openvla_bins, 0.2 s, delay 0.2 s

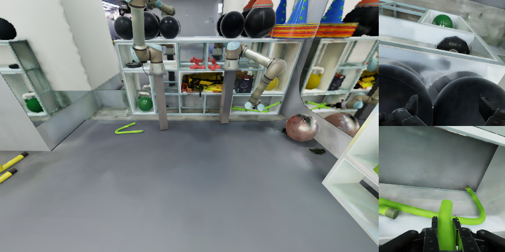R 860 -231 1926, 32 -11 94, 94 -7 -33, 24. L -591 -1045 1510, -9 47 88, -99 9 -15, 88. Camera 971, -1 -84 -54

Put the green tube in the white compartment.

114 119 163 123 101 126 0 128 128 128 128 128 128 255
